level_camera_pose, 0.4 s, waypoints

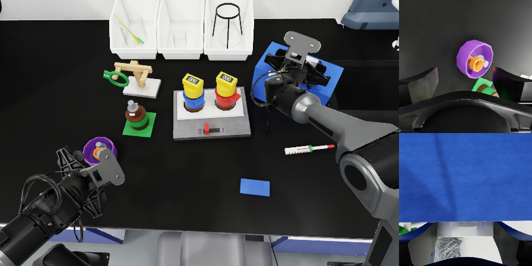R 254 548 522, 48 38 79, -85 -1 52, 76. L -292 599 226, -20 80 57, -39 -60 70, 78. Camera 697, -4 87 48, 100 4 0
R563637381548538579415499552076 L427650307480580557461440570078

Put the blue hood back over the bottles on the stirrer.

R564629380548536580415497553035 L427650307480580557461440570079
